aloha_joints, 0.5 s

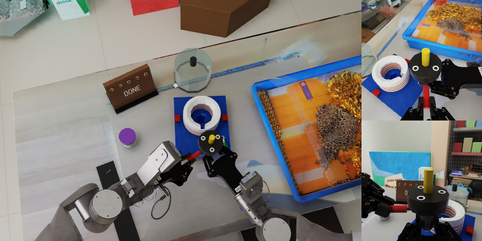R joints -9 52 -53 -118 17 -19 -44, 374 -120 145, 95 30 1, 30 -95 0, 20. L joints -62 50 88 -122 -63 23 -1, 353 -59 175, 26 -83 -50, -96 -30 -1, 10. Camera 160 26 985, 34 -11 -93, -31 -95 0
[-1.086, 0.877, 1.530, -2.127, -1.100, 0.407, -0.011, 0.15, -0.162, 0.905, -0.933, -2.059, 0.296, -0.334, -0.771, 0.28]

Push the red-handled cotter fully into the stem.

[-1.087, 0.838, 1.528, -2.108, -1.108, 0.419, 0.008, 0.00, -0.162, 0.905, -0.933, -2.059, 0.296, -0.334, -0.771, 0.00]
